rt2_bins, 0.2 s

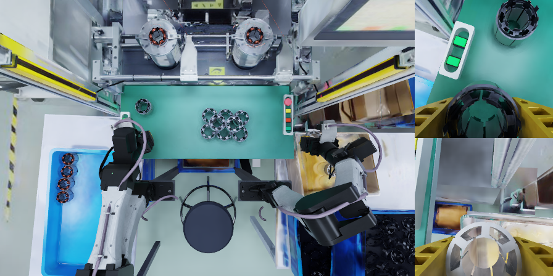R 211 -418 218, 49 9 -87, 9 -99 -6, 60. L 206 255 281, 46 15 -88, 33 -95 0, 59. Camera 169 -4 1078, 5 0 -100, 0 -100 0

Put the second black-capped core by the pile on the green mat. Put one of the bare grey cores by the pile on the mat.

0 129 130 130 128 128 129 107 128 128 128 128 128 128 109
